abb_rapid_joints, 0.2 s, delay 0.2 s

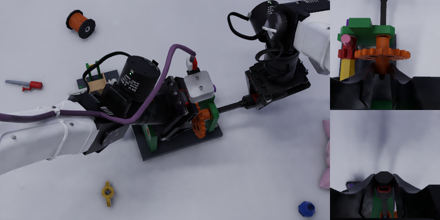R joints 13 112 89 -66 16 85, 364 -230 86, 9 -27 -96, -95 -31 0, 28. L joints -44 106 61 11 24 15, 311 -69 91, 28 -81 -51, -95 -32 0, 22. Camera 3 12 706, 47 -5 -88, -1 -100 5
T_ROB_R: MoveAbsJ [13.2,112.4,89.1,-65.6,16.1,85.0], vmax, fine, tool0;
T_ROB_R: g_MoveTo 27.8;
T_ROB_L: MoveAbsJ [-43.7,106.4,61.0,11.3,23.8,14.8], vmax, fine, tool0;
T_ROB_L: g_MoveTo 21.9;

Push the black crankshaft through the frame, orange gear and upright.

T_ROB_R: MoveAbsJ [12.7,112.1,88.9,-65.4,15.4,84.3], vmax, fine, tool0;
T_ROB_R: g_MoveTo 0.0;
T_ROB_L: MoveAbsJ [-44.0,106.2,61.9,9.6,23.0,15.3], vmax, fine, tool0;
T_ROB_L: g_MoveTo 0.0;
